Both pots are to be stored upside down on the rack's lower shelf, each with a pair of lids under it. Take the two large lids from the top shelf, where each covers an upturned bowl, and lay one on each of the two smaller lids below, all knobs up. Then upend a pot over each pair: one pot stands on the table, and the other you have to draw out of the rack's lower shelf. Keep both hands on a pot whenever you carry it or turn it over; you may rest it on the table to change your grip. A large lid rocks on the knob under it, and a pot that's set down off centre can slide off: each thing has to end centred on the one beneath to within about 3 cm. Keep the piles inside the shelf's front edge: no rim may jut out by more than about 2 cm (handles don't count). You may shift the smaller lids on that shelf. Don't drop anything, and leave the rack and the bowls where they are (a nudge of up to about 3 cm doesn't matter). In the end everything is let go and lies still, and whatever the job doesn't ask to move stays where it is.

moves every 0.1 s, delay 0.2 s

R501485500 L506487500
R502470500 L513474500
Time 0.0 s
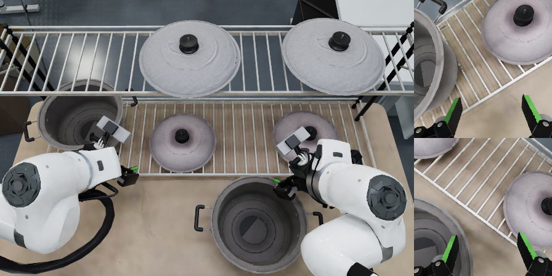C562 R550694331479584550578483560088e601588205 L440692338520584550587509451087e392589210

R503452499498501500500 L520459499
R504448499496502500500 L521455499499498500500
R503446500495503501500 L522453499
R503447501495503501500 L522453499499498499500
R503447500496497500500 L522454499499497499500
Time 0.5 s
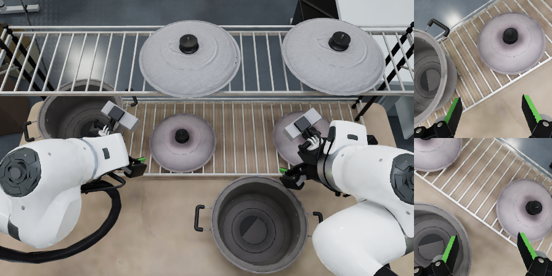C562 R551674331480585548579485559088e605590196 L449675338521584550587508451087e392590204

R503446499496493500500 L522454500499498499500
R504446500495489501500 L523453500499498499500
R504447501495486501500 L521453500499497499500
R506448508495485501500 L523454502499501499500
R508450514495486500500 L523455505500505500500
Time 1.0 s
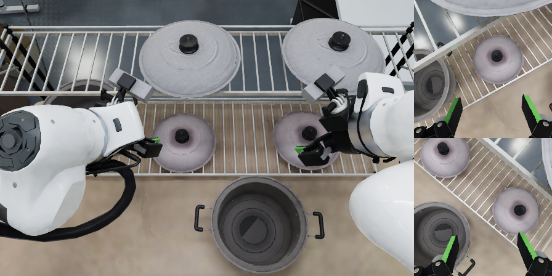C562 R553648331476588541574489566088e609591193 L460652337521584550589505454087e392590200

R510460518496488500500 L519462509499512499500
R510468519497490500500 L517468509499518499500
R511478521499491502500 L513474513498520498500
R512479523500491503500 L513475516499519499500
R513484523503491509500 L512478518501517497500
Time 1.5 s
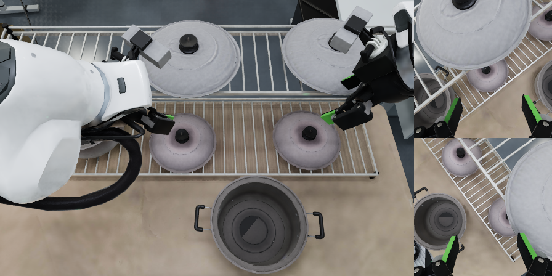C562 R559624339466590528556495583088e608589206 L471630340531584545579503438087e394589208

R511487521506492514500 L510481518503516495500
R510492519507493517500 L506487517506514492500
R508495518507494516500 L506488518508513489500
R507496518507494516500 L505491518508512487500
R508497519506494517500 L504493519507512487500
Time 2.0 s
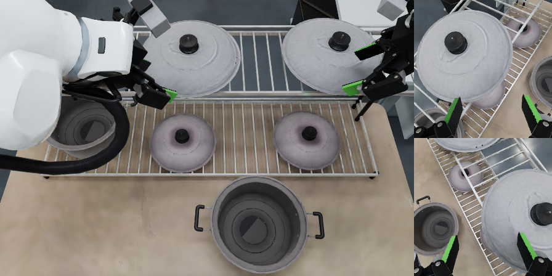C562 R565617350445578530544497590088e609588213 L476620349550578538558502418087e395589218

R509498519505493517500 L504494520507513487500
R509498519505493517500 L505494520506513486500
R508497520505494517500 L503495520505513486500
R509498519505494517500 L502495520506513486500
R509499519504495516500 L501495520505513486500
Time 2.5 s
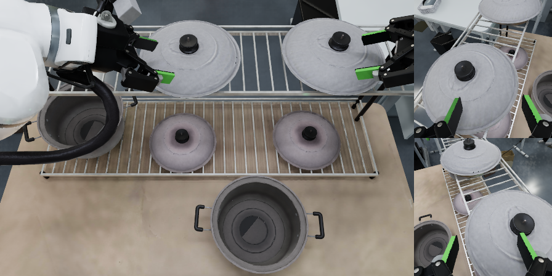C562 R570616358424557530536498593088e610589219 L478617358573560533541501409087e395589224

R509499520504495516500 L501497520504512486500
R505498513503497510500 L501497513503507491500
R505498510502498507500 L500497511502504493500
R504496509501499507500 L501496509501503494500
R508499511501499507500 L499499513501504494500
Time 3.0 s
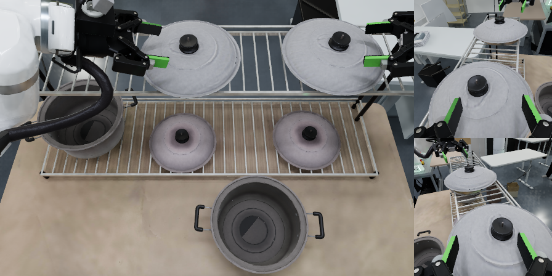C562 R574616368409531527528500596088e605591234 L478616368590539520521500402087e400592238

R506502510502499505500 L500501511502503495500
R502497506501499504500 L501497506501502496500
R503498505 L499498505
R504500506 L499499506501501499500
R503499507501499501500 L500499507
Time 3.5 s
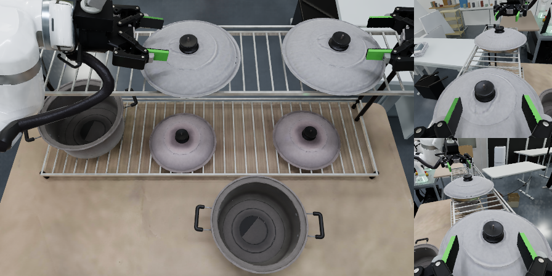C562 R577616372406522526527500596088e603593241 L479616372594531516517499401087e402593243

R504499506 L500500507500501498500
R504500504 L499499505
L500499502
R500498500 L501498500
L501498499
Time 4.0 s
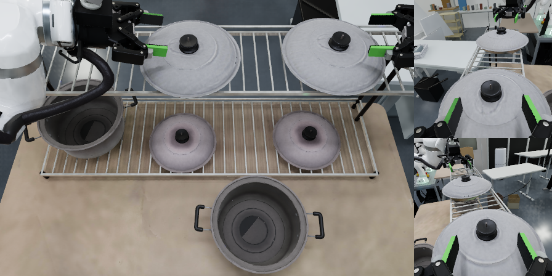C562 R578616374406521526526500597088e602594245 L478616375595529515516499401087e403595246

hold
hold
R492505501500500501475 L507507501500500500474
R485511503500500500475 L515514504500500500474
R478514505500501500478 L522517506501500500476
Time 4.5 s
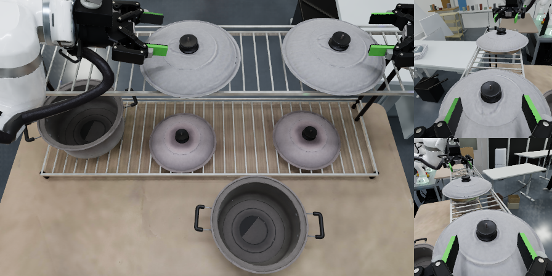C562 R578616374406521525526500597088e602594245 L478616375595529515516500401087e403595247

R477511505500501500488 L523514507501500500487
R482506503 L518507505
R488504503 L513505504
R495501502501500500460 L507502503500500500460
R497501501501500500460 L503500502500500500460
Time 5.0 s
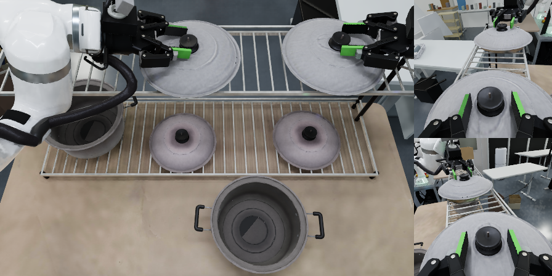C562 R568621377406521525526501596062e600594245 L489623377595529515515500401061e406596249

R499501501500500500460 L501499502500500500460
R498501501500500500460 L501499501500500500460
R499492500500500500462 L501492500500500500461
R499483499500500500464 L501483499500500500463
R500472495500500500464 L500473495500500500464
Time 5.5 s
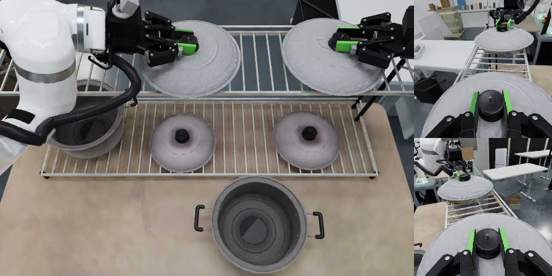C562 R567621377405520525526501597037e599594244 L490623377595529515515500401037e407597250

R500468490500500499464 L500469491500500500464
R500481492 L500481493
R499495498 L500495498
R499505502 L500504502
hold
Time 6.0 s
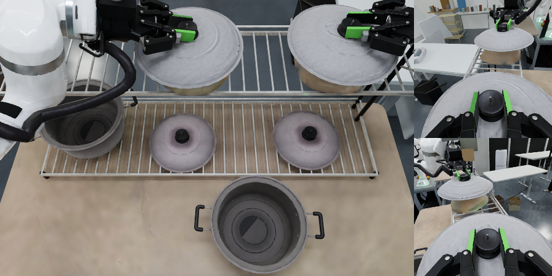C562 R567610374406521525526500597037e601593241 L490612375595529515516500401037e406595247

R500497500 L500497500
R500497500
hold
hold
hold
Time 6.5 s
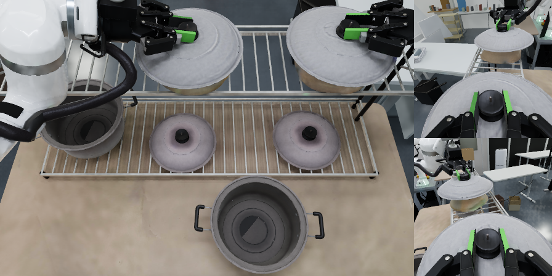C562 R567611375406521526526500597037e601593240 L490612375595529515516500401037e405595247

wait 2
R501500491 L499499491
R501499481500499500490 L498498481
R503499470500497500490 L497497470500503501490
R503499466501495500490 L497498466500505501490
R503502465500492500490 L497499467500506500490
R502501465500491500490 L497499467501505500490
R504500466500491499490 L497498466500503501490
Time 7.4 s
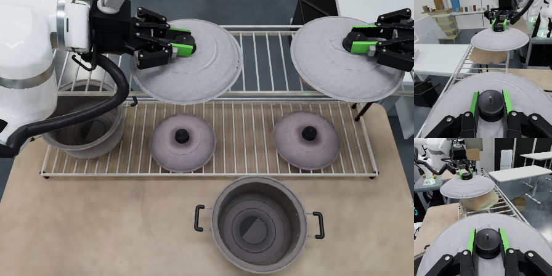C562 R568610364405520522522500597037e605590233 L489611364595529511512499401037e402592240

R504500465500492500490 L497497466500502501490
R504500464500492500490 L497498466
R504501466500492500490 L497499467
R504502466500491499490 L497501466500501500490
R504504466500491500490 L498502466
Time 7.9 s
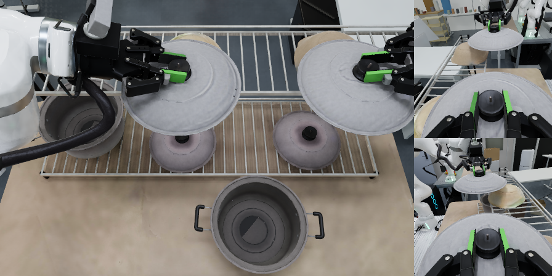C562 R568609344402520505506500600037e610589224 L487609345596529505506500400037e394589226

R504510466500491500490 L497509469
R504514468500492500490 L498512469
R503520472500494500490 L498520473
R502524476501495500490 L498524477501498500490
R502530481 L498530486501495500490
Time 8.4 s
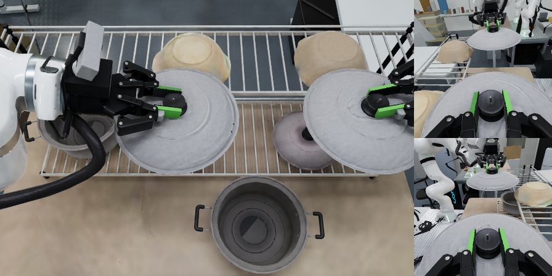C562 R569612329402520491491501600037e613589219 L485611330596529504504499400037e386589213

R502532487 L499531489500493500490
R501533493 L500532494500494500490
R500534495 L501532497501495500490
R500534498500501500490 L501532500501497500490
R501535500 L501532500
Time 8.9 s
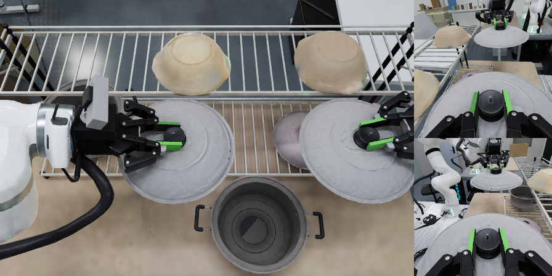C562 R570629320403520487487500599037e615589214 L484628322595529512513499401037e382591204

R501535501500505500490 L500532502500498499490
R501534503500508500490 L500533504500496499490
R500533503500511501490 L500533504501494500490
R500531505500512501490 L500532506501493500490
R499532509501512500490 L499531510500493500490
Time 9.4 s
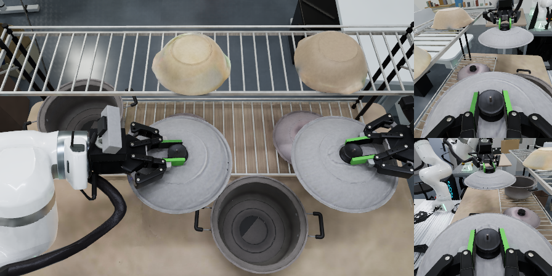C562 R570645321402521494494500600037e615589215 L484644322594529517518499402037e382590206

R499531511501512500490 L499531512500493500490
R500530515500513500490 L498529515501493500490
R500529517500513500490 L498528516501493500490
R500526519501512500490 L497527519500493500490
R500526522501512500490 L497525522501492500490
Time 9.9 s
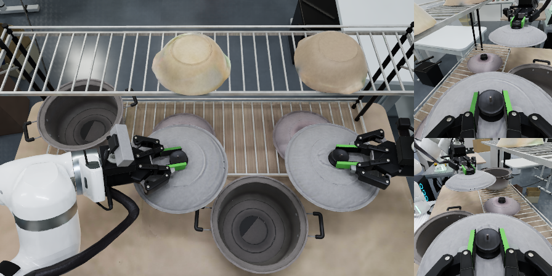C562 R571663327404521519520501598037e615589212 L483663328591529530532500405037e387589212

R500525525500513501490 L496523525501492499490
R499524526500513500490 L496522526501493499490
R500521527501512500490 L495520528501493500490
R500519528501511500490 L495519530501493500490
R501517530501509500490 L496515531500494500490
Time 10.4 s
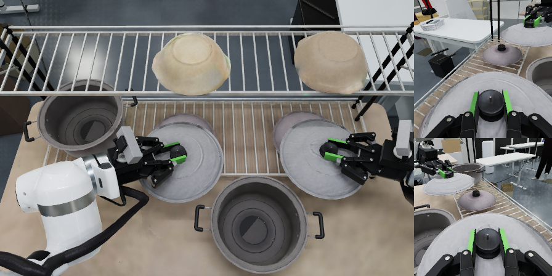C562 R572676340411521541542501591037e612589219 L480676339586529542545499410037e394589223

R500515532500507500490 L496513533500495500490
R499509534500503500490 L498508535501497500490
R499506535 L499506535
R500504534 L500504534
R500505532 L499504533
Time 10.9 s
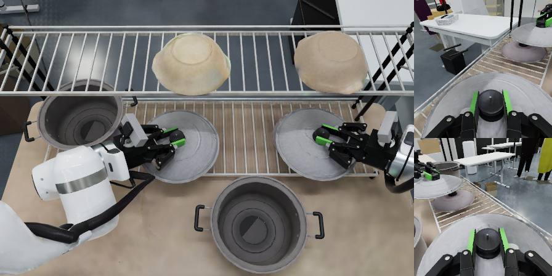C562 R573683355417521552553500585037e604591233 L479684355581529550553500415037e402591236

R500513522 L500513523
R500520513 L501521513
R500517505 L501517505
R500512503 L501511504
R500510501 L500510502
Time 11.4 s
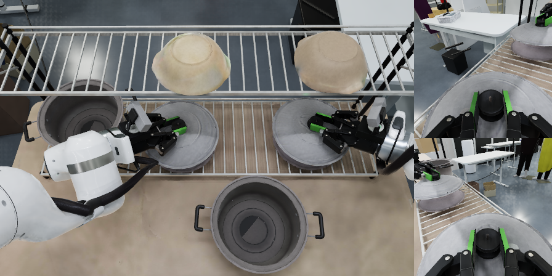C562 R573689367417521552553501585037e597595247 L479690366581530550552500415037e408595246

R500514500 L501514501
R500512500 L501511501
R500507501 L500506502
R500506501 L501506502
R500507501 L501507502
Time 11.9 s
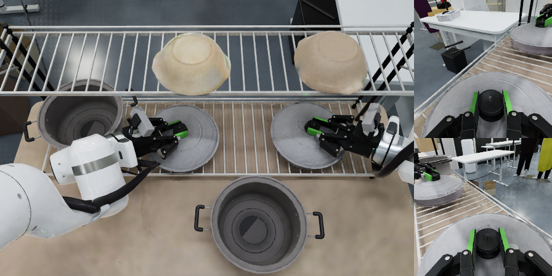C562 R573695367417521552553501585037e595598252 L479696366581529550552500415037e410597250

R500508500 L501507502
R500508500 L501506502
R500505500 L501503502
L501501501
hold
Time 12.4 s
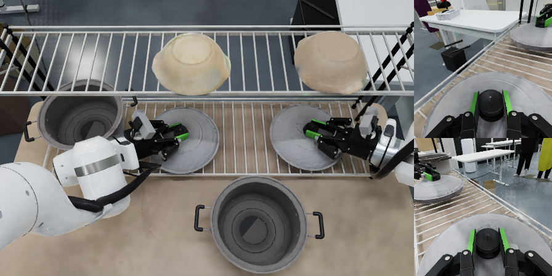C562 R572699367417521552553501585037e594599254 L480700366581529550552500415037e411598252

hold
hold
R501499500500501500524 L500499501500499500524
R501498500500501500524 L500498501500499500524
R500498500500501500524 L500498501500500500524
R500498499500500500515 L500498500500500500517
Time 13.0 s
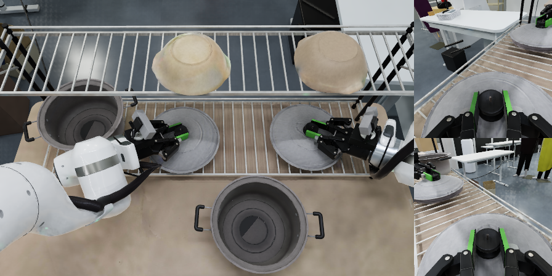C562 R573699367417521552553500585037e594600255 L480700367581529550553500415037e411598252

R500489498500500500506 L499490499500500500508
R499478498 L500481499
R500477490 L499478494
R501486483497500500500 L500483488
R502498472493500502500 L499492478496499498500
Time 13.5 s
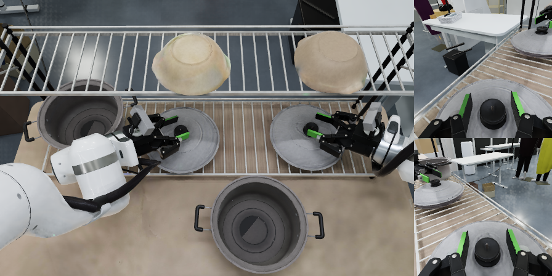C562 R573693367417520552553500585060e596597251 L480693367581528551553500415060e410597249

R503502468489500503500 L499497471493498496500
R502503467485500505500 L499500470490497493500
R503502469483500506500 L500500473487497491500
R503501472483500506500 L500501476486498490500
R504500472483500506500 L500502475485499490500
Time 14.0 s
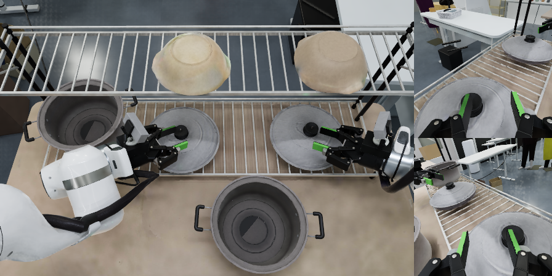C562 R573691354416523549553519583060e602592239 L479690355582528550556486418060e405593240

R504499473483498506500 L500502475484500490500
R505499473482497506500 L499503476484500490500
R505498474482496505496 L499505477485501490495
R504497473482496503500 L500505477485501490495
R505496474482495502495 L500506477484501490494
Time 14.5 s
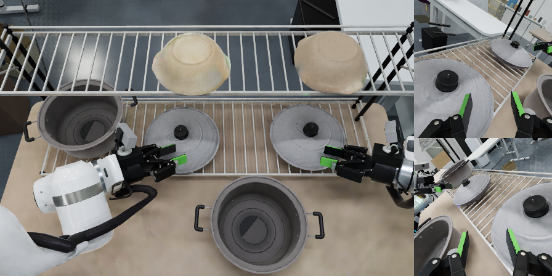C562 R575691340411526539547551572059e606590232 L479691343586527544552453428060e401591235

R506496474482495501500 L500506477484501491500
R507495474482495501500 L501508478484502491500
R507494474482495500500 L501508479484502491500
R507495474482497500500 L501509478484502492500
R506497475482498501500 L501510478483503493500
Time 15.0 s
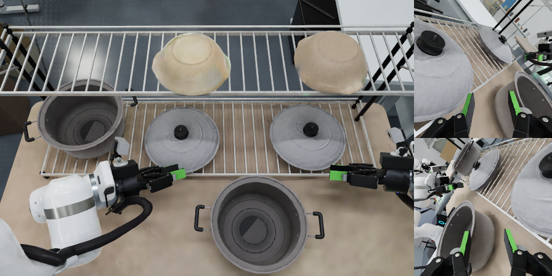C562 R577689327408532521538575554054e609590227 L480694332591523535540426446054e400590233

R504499474483499502500 L502508478483504493500
R504502474483499502500 L501507479483504494500
R502505474483500503500 L501506478483505496500
R501506475483501504500 L502504478482506497500
R500510475483501505500 L501501476482507497500
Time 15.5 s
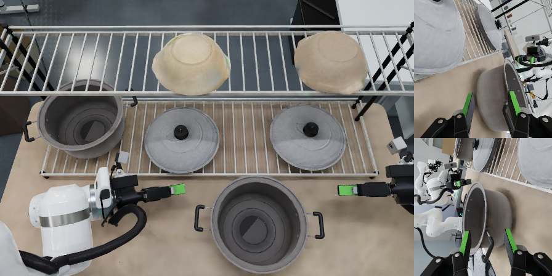C562 R579689314406533508534590528054e611589224 L481699320595522523528408471054e400591234

R500511476485501505500 L501501476484507498500
R499508485491500503500 L500500484490504499500
R499507488495500501500 L500498488495503500500
R499507489496500501500 L500498487496503500500
R498509487496500502500 L500499486495503500500
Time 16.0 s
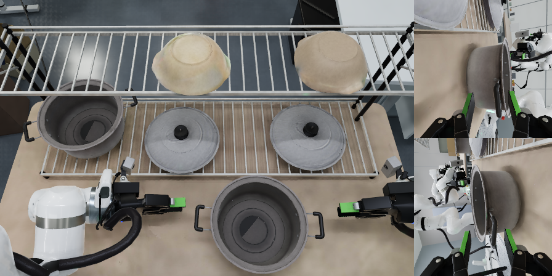C562 R578693303404526503526596505054e611590226 L482699310597523508524403493054e399591234

R499507490497500502500 L501500489496501500500
R499505494497500501500 L501500491497501500500
R499505495 L501499492
R499505494 L500499493
R499506493 L500499492
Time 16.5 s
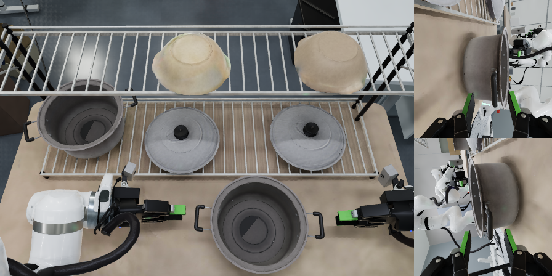C562 R578696299403524501524597499054e611590228 L482698305597523504523403498054e398590232

R499506493 L501499492499501501500
R500504496 L501499495
R500502498
hold
hold
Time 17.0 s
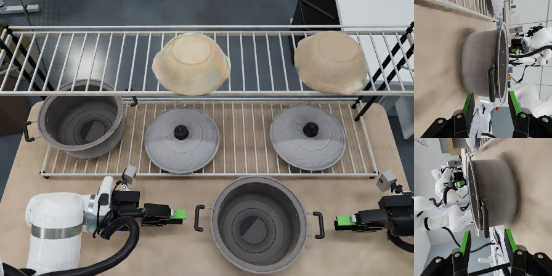C562 R577698297403524501524597499054e611590228 L482698302597523502523403498054e397590229

hold
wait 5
R491501500 L508502500
R483503499 L517503501
R476504500500501500484 L525505502500500500484
R477505501499501500484 L523506503500500500484
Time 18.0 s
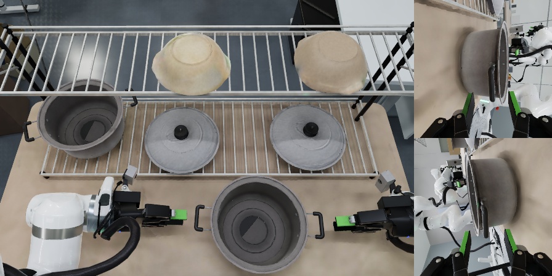C562 R575698296403524501524597499054e611590227 L484698301597524502524403499054e397590230

R485502501499501500488 L515505503500499500486
R489502501500500500492 L510503503501499500491
R491501501500501501495 L510502502501500500495
R492501501500500501463 L508503501500500500464
R496501501500500500468 L504503502500500500468
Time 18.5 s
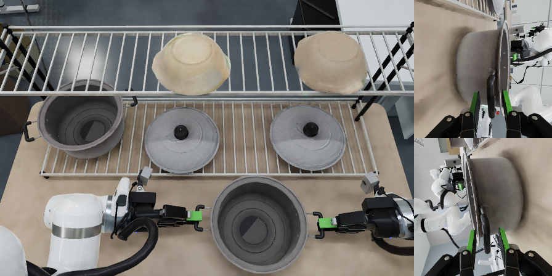C562 R567700296403524501524597498035e610590227 L492700302597524502524403499034e401590233

R499501502500500500469 L502501501500500500470
R499500501500501500479 L502500501500500500481
R499496501500501499487 L501497501500499500487
R499490501500501499487 L501491500500499500487
R500487499500500500487 L502488499500500500487
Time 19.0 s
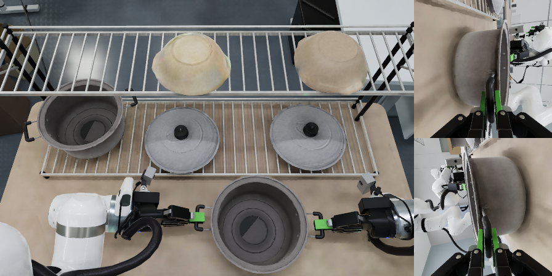C562 R565700296403523501523597498013e609590227 L494700302597524502524403498013e402591234

R501488498 L503488498
R500495498 L502495499
R499497500 L501498500
hold
hold
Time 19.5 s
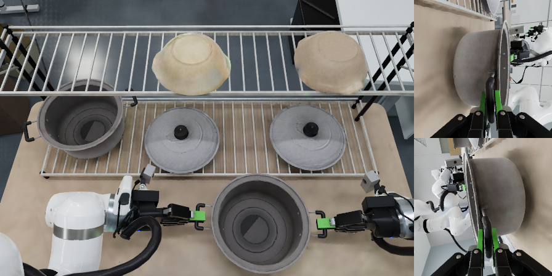C562 R565696296403524502524597499014e611589221 L494696301597524502524403499013e400590230

hold
hold
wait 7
R503491510499500500490 L505492508499499500490
R507483520498500501490 L509483517498498499490
R510480530496499502490 L512480518496494498490
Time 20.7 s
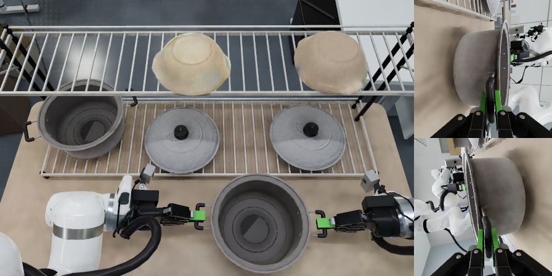C562 R566695296403524502524597498014e611589222 L494695302597524502524403499013e400590230

R509485530494499503490 L511484511494490497490
R507489532493499503490 L510487507492487496490
R507488533492499503490 L511485507491488495490
R508488533489499502490 L513485508489488494490
R509489533487500502490 L514486507488488494490
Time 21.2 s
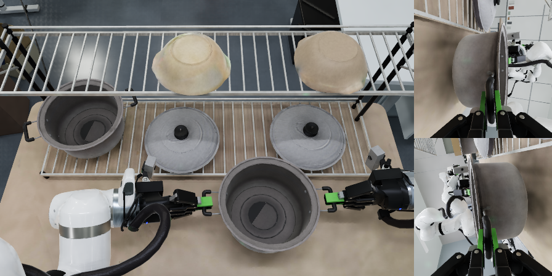C562 R571686311402519498519597489013e607591233 L499687309597520514518402513013e399589227

R509490531486499501490 L515486508486488494490
R509490529484498500490 L515486510485489494490
R509492524484499498490 L513488514485492495490
R509492520485502498490 L511490515485496495490
R505496509475505497490 L507494510476496491490
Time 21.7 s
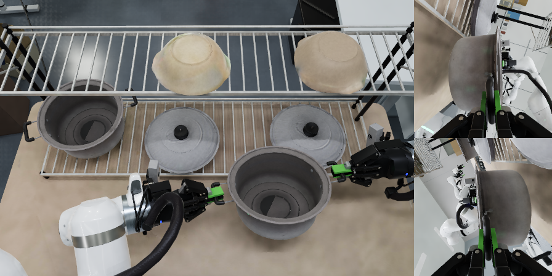C562 R576680326402516491518592464011e603597249 L506681313595516528504408540012e399589225

R501499502465506496490 L503499504467494488490
R498501500457507495490 L500500499459493486490
R498499501451509495490 L500497501453492484490
R498499502449509494490 L500496501451492483490
R498499501449509494490 L500496501451491482490
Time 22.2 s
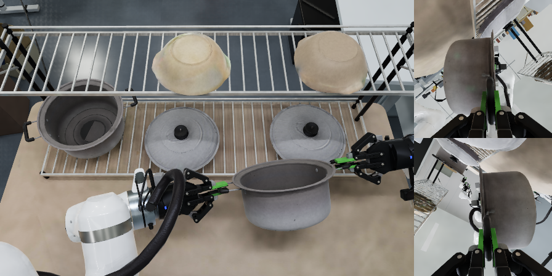C562 R578679329402516490518559421012e603598253 L508680316594516529486441579011e401589226

R499499501449509494490 L500497501451490482490
R499499502451509494490 L500497501451491483490
R499499502471506497490 L499497502473495491490
R499499502471506496490 L499497503473495490490
R500501501455509494490 L499499502458492485490
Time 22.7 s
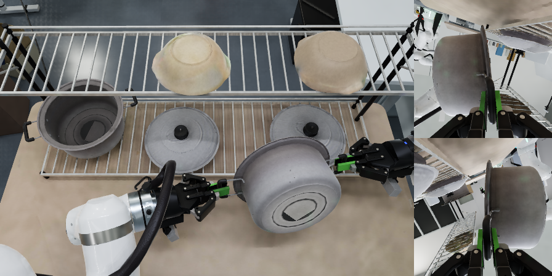C562 R578679329402515490504467406014e603598253 L509680315595516529468534588014e400589226

R500500501456508494490 L500498501458492486490
R499499501463507495490 L499498502465493488490
R506504509473506496490 L505502512474495491490
R514508517481505497490 L512507521482497494490
R520511521483506498490 L517510529484499495490
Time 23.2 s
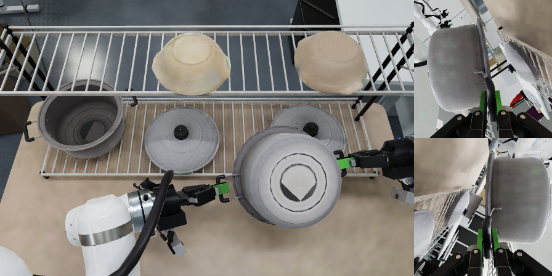C562 R578679330402515491491413452015e603598252 L509679316595516528473587541015e401589226

R519511520484506499490 L516510529485500496490
R517508517486507498490 L514508529486500497490
R517508518486508497490 L514508529486500498490
R517510518489511494490 L514510530488497502490
R517511518492513492490 L513511530490494506490
